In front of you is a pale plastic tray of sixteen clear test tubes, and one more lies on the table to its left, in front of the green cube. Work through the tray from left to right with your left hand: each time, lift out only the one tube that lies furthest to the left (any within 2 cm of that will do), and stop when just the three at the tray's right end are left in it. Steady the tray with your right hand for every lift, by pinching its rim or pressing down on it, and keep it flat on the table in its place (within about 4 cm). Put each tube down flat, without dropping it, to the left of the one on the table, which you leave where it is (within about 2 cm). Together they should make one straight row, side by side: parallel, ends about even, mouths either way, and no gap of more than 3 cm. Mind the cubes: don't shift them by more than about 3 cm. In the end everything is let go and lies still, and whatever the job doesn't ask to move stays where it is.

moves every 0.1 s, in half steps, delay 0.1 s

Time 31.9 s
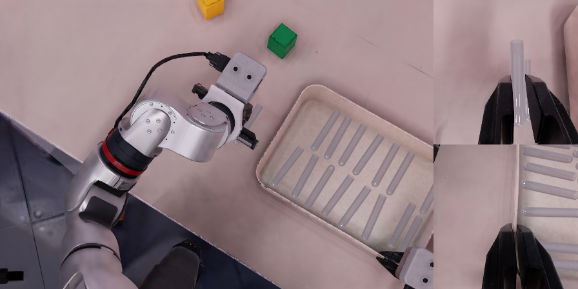C575 R558719269436564542545487588004e577683205 L511718324537581546584492446012e463694285

L487510501
L492508498495500496490
L489504501
L490500503
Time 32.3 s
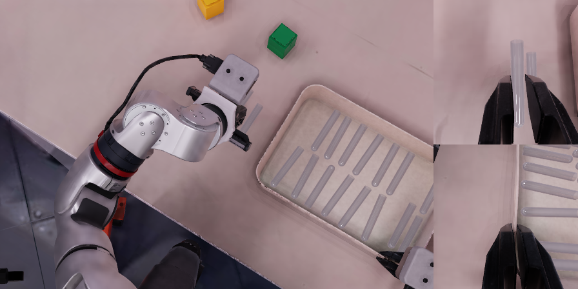C575 R558719269436564542545487588004e577683205 L509720323538582544584490446012e460694285

L490504503
L494504501499500498490
L495502503
L497498504
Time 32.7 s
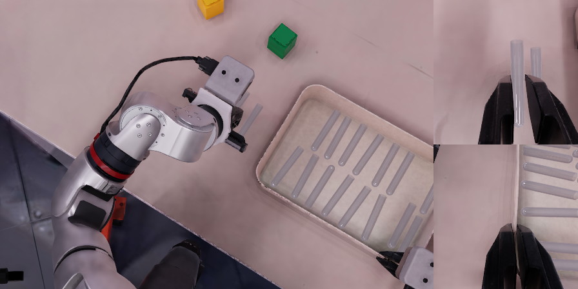C575 R558719269436564542545487588004e577683205 L508722323538582543584489446012e459694284

L496498505
L496496505
L496496505
L496496505
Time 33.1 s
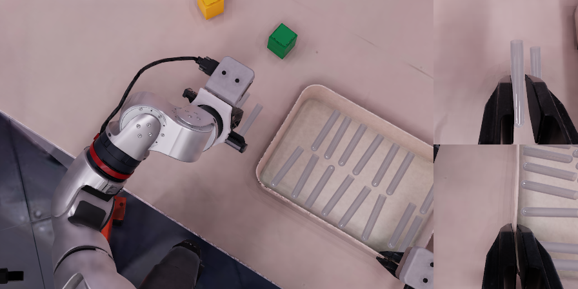C575 R558719269436564542545487588004e577683205 L508722323539582542583489446012e459694284

L496496505
L496496505
L496496505
L496496505
L496496505
L496496505
L497498504
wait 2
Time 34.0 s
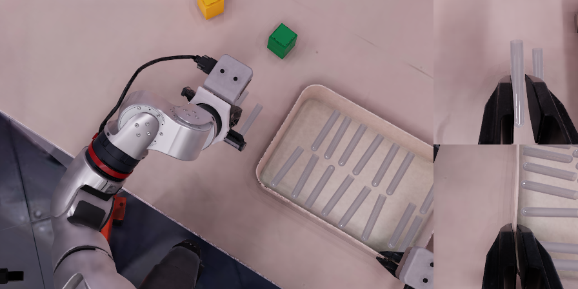C575 R558719269436564542545487588004e577683205 L508722323539582543584489446012e459694284

hold
L497512499
L495528496
L498534497
L506530499
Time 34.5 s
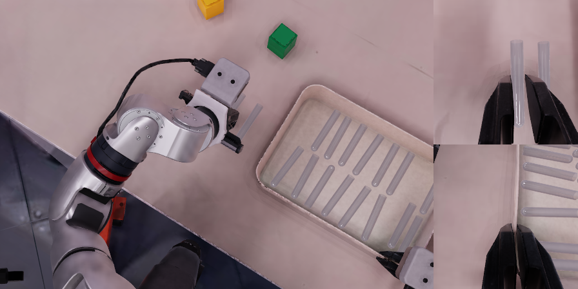C575 R558719269436564542545487588004e577683205 L506725323538583542584488447012e458695283

L507520501
L506516499
L505510497
L503510494
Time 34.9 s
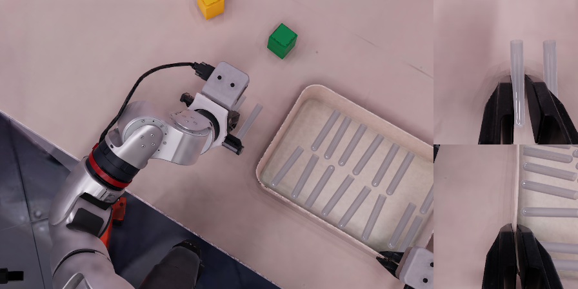C575 R558719269436564542545487588004e577683205 L507728324539581543584488447012e458697281

L502510492499502503514
L501510490
L501508493
L497508495499500503492
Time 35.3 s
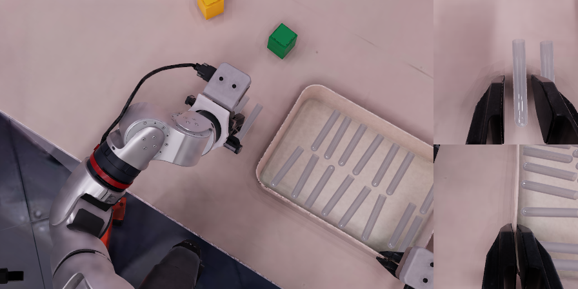C575 R558719269436564542545487588004e577683205 L508728323539581543584488447024e458697281

L497508495499500503491
L499508494497502502494
L502506492
L502508492
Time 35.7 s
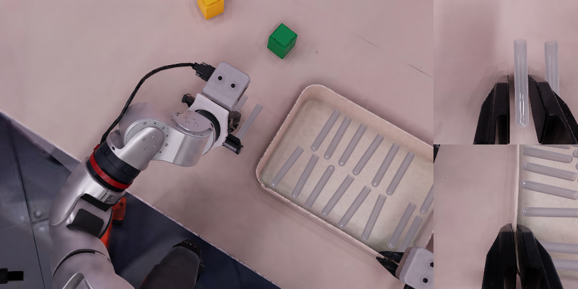C575 R558719269436564542545487588004e577683205 L507728324538581544584489447016e458697281

L501508493
L500472496
L501436497
L505436497
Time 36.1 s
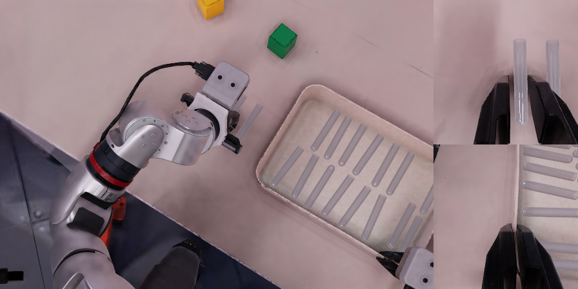C575 R558719269436564542545487588004e577683205 L506726324537582544584490447016e458696282

L504460495e494476517
L507482496500504496500e489484509
L513482502502506492500
L543470490505514481507
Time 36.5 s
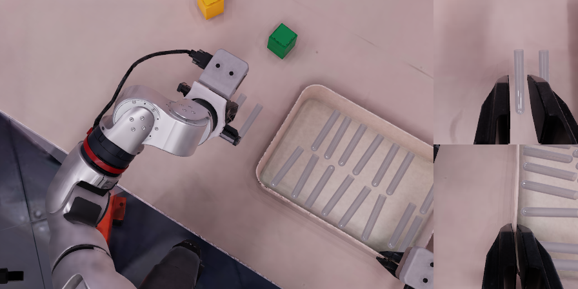C575 R558719269436564542545487588004e577683205 L506719324538582543584489447016e458692285

L557456487511516478507
L570456473513516482500
L575464463513514486500
L562478463511510491500
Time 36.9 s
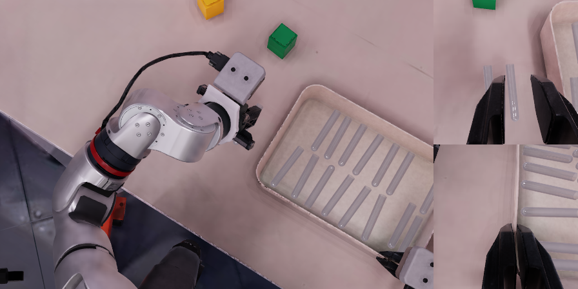C575 R558719269436564542545487588004e577683205 L515714322549575544578484439022e460693285

L560488455509510495500
L556494453510506497500
L556498453508506498500
L539508460507500505500
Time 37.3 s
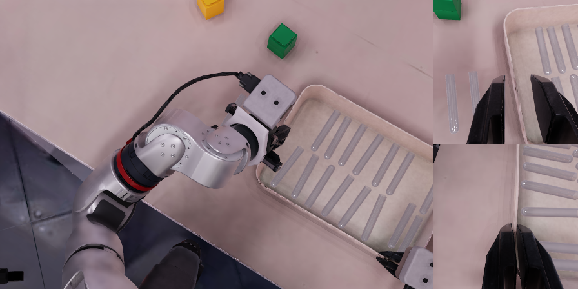C575 R558719269436564542545487588004e577683205 L525712314554572544574485435022e466696284

L524518469506496510500
L517520470504496511500
L513516474503496510500
L511514478502498508500
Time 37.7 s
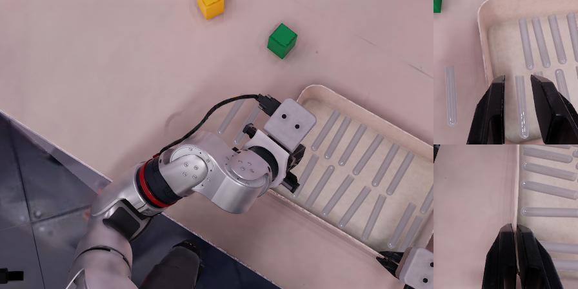C575 R558719269436564542545487588004e577683205 L529715309549573547576490436022e471699282

L505514481502498508500
L503514485500496509500e501498502
L501514486499496507500e499498503
L501512486499496507500
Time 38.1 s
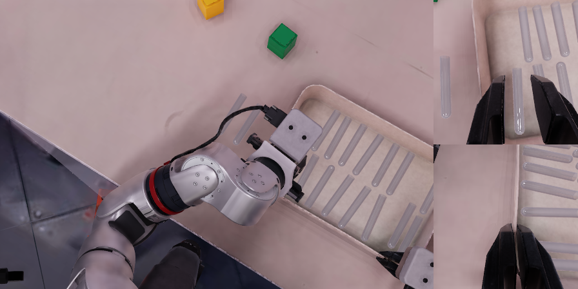C575 R558719269436564542545487588004e577683205 L529717307543575550579496439022e473700281

L504510486
L504508486499500503500
L503506489
L504502491
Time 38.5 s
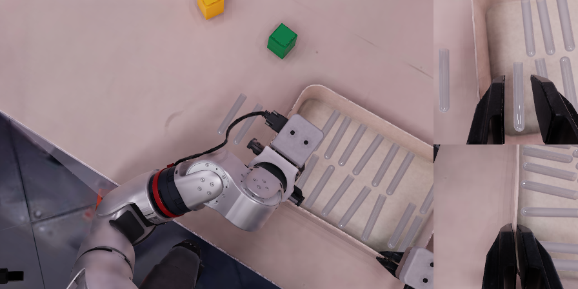C575 R558719269436564542545487588004e577683205 L529719306540577550580497440022e473700281

L505502493
L505500493
L505500493
L505500493
L505500493
L505500493
L504500495
hold
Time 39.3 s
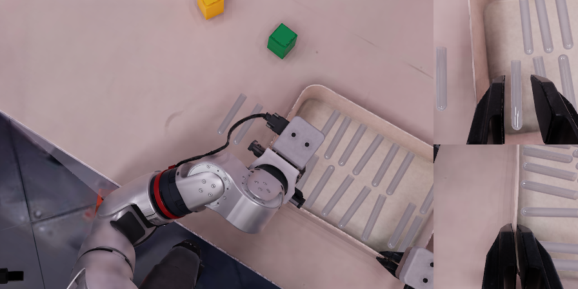C575 R558719269436564542545487588004e577683205 L529719305540577550580497440022e473700281

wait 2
L503512501
L504522503
L503528505
L501522506
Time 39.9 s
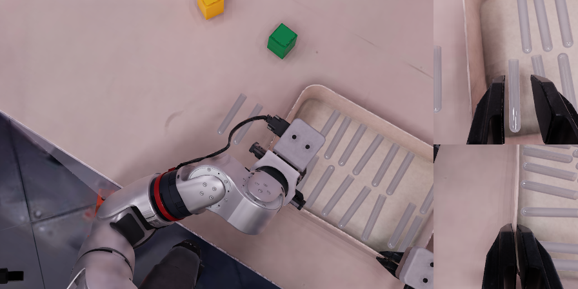C575 R558719269436564542545487588004e577683205 L530721305541577550580497439022e473701280

L500518504
L501518502
L501520502
L499520503
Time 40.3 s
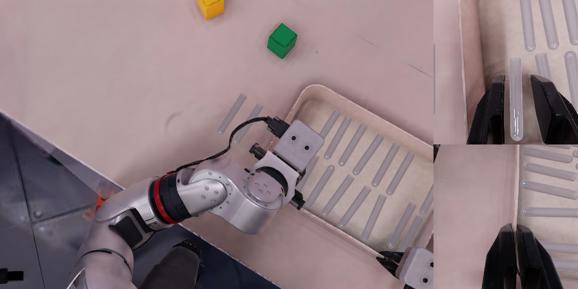C575 R558719269436564542545487588004e577683205 L530725305541577550580497439022e472701279

L498518501
L500512500
L498508501
L499504503
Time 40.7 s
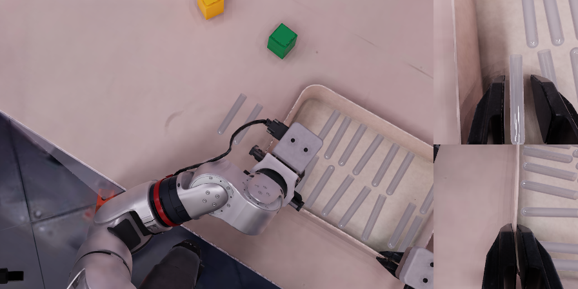C575 R558719269436564542545487588004e577683205 L530727306541577550580497440022e471702278

hold
hold
L498502501499500503478
L498502501499500503478
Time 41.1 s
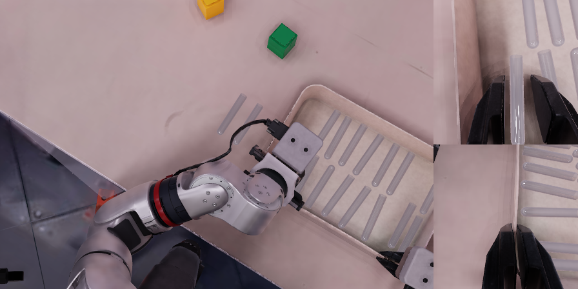C575 R558719269436564542545487588004e577683205 L530727306541577550580497440017e471702278

L500502500498500501489
L500502500498500501489
L498502501500500500489
L498470501
L498438501
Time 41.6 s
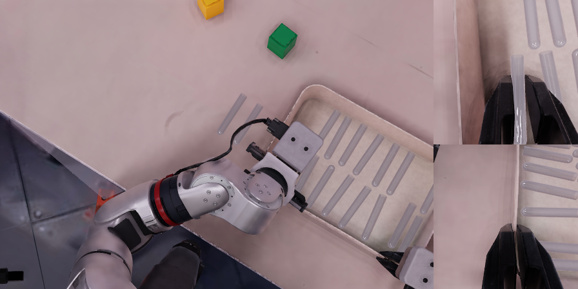C575 R558719269436564542545487588004e577683205 L530727306540577550580498440012e472702279

L503438496
L503462494
L501472502501502497490
L502464512504502495490
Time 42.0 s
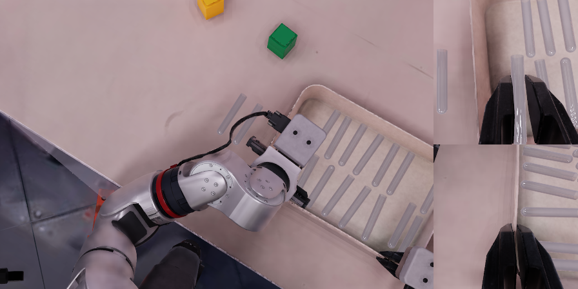C575 R558719269436564542545487588004e577683205 L529719306539577551580498441012e473699281

L484462532505500493490
L464468550502496492490e452466529
L458472553501496490490e445464528
L457484549497496490490
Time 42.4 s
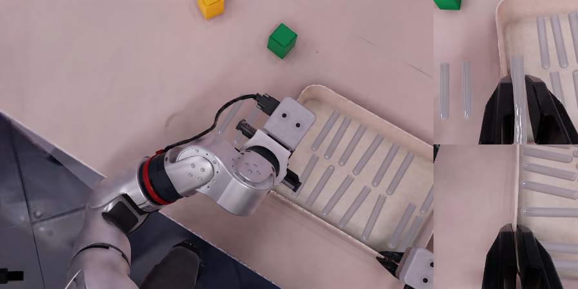C575 R558719269436564542545487588004e577683205 L525715313540575554581499442012e469696284

L457494547494498490490
L449502552494496494490
L447510552495494496490
L449514549497494495490
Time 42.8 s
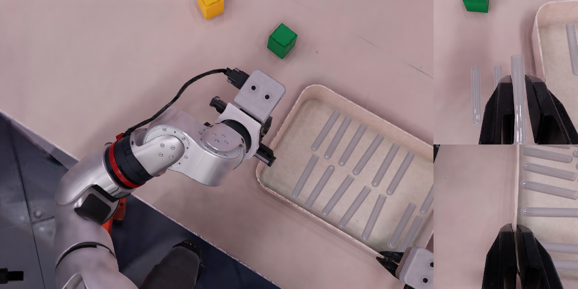C575 R558719269436564542545487588004e577683205 L517715320543575551582493443012e460692286

L454514544498494497490
L461510538
L473504526499496498490
L476506523e497504495
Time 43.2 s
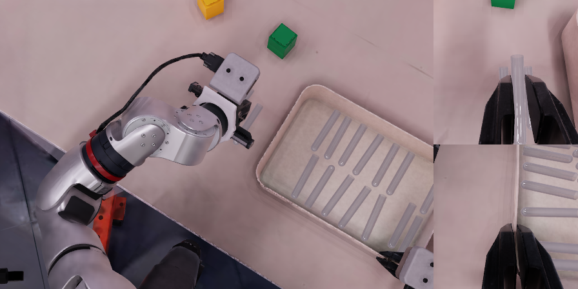C575 R558719269436564542545487588004e577683205 L511718326543575550582490444012e455691285

L477506520497496499490e500506496
L475508521
L477506517
L481506515
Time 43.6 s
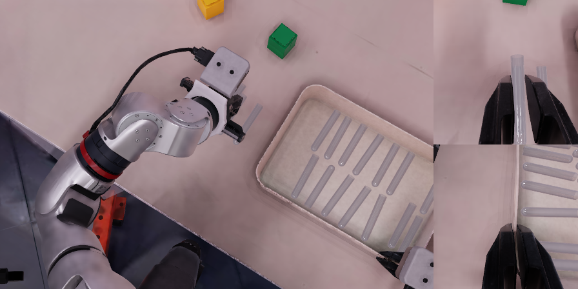C575 R558719269436564542545487588004e577683205 L508720328543576549583489445012e455692284

L483502514500496500490
L484504513498496501490
L485506510
L486504508
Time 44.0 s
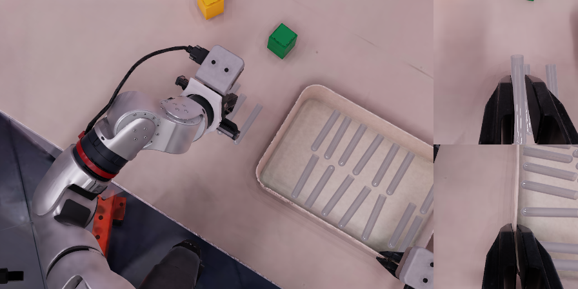C575 R558719269436564542545487588004e577683205 L506722329543576548583488445012e454691284

L490500508
L493496508
L493496508
L494494506
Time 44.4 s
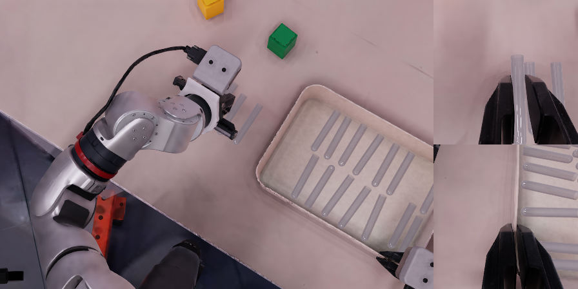C575 R558719269436564542545487588004e577683205 L505722329542577548583488446012e454691284

L494494506
L494494506
L494496506
L494496506
L497496506
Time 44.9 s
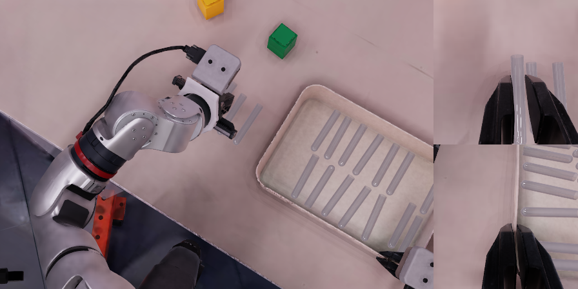C575 R558719269436564542545487588004e577683205 L505722329542577548583489446012e453691284

L498494505
L497494504
L497494504
L498494505
L493508504
L489524501
L492532502
L501528502
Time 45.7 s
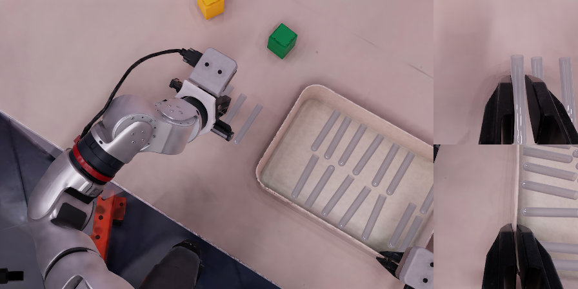C575 R558719269436564542545487588004e577683205 L504726329541577548584489447012e453692283

L504520503
L499516503
L497510504
L497510499
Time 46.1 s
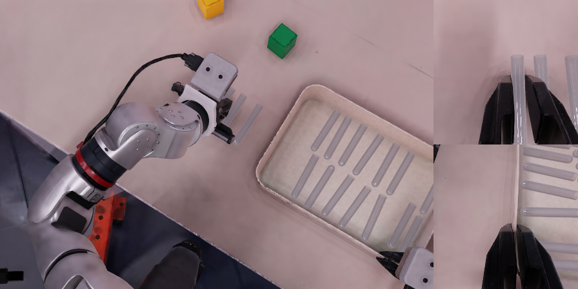C575 R558719269436564542545487588004e577683205 L505728329542576550583489446012e452694281

L495510498497498502514
L494510497
L494510497
L492510498497498504493
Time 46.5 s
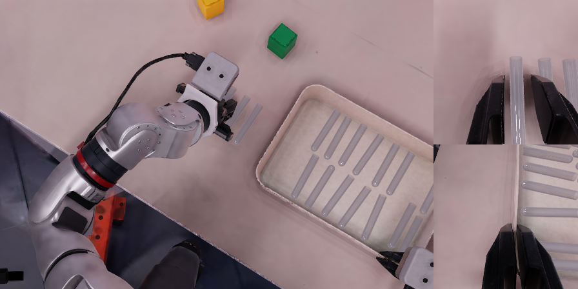C575 R558719269436564542545487588004e577683205 L505728330544575550583488446023e453694281

L492510498497498504492
L493510495496500505494
L496510493
L496510493
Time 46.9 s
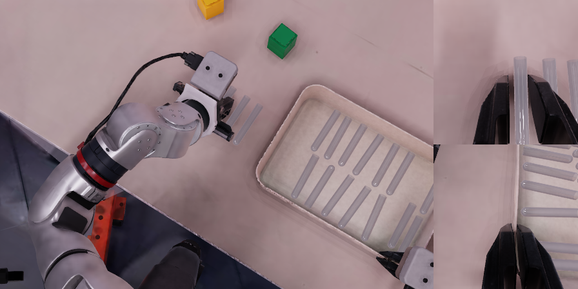C575 R558719269436564542545487588004e577683205 L505728330542575551584489447017e453694281

L494510494
L497474495
L498438497
L502436499
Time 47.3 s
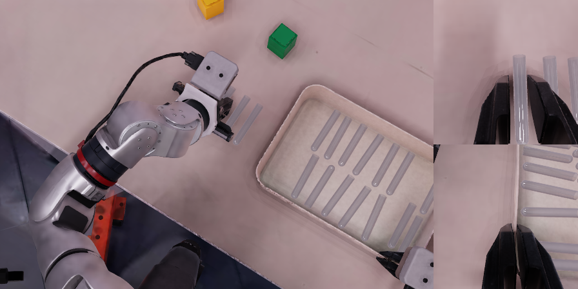C575 R558719269436564542545487588004e577683205 L504727330540577550584490447016e453693282

L503454501
L510478494
L522480495
L548474487497502499506
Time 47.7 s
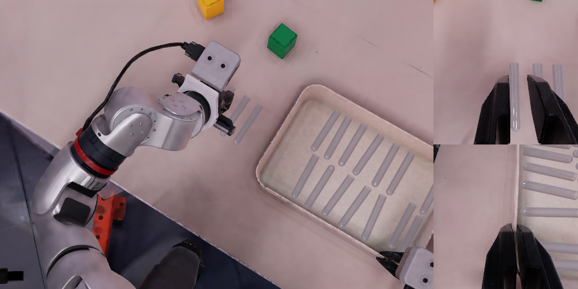C575 R558719269436564542545487588004e577683205 L505720330540577549584490447016e455691285

L566472479496504500506
L558480477494504501500
L557486475493502504500
L564484476495502503500e568502510
